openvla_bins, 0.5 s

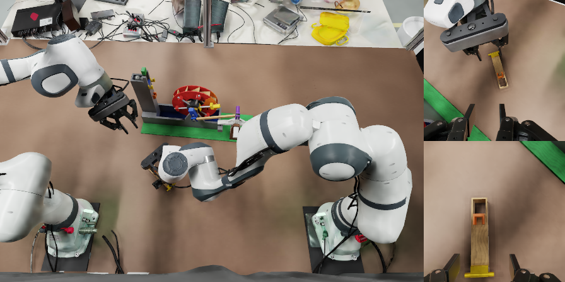R -182 145 1051, -23 23 95, 71 -63 32, 64. L -295 -49 930, 30 64 70, -84 53 -12, 35. Camera 1092, 2 -44 -90

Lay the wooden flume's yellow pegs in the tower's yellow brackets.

126 130 133 128 128 126 186 128 128 128 128 128 128 101
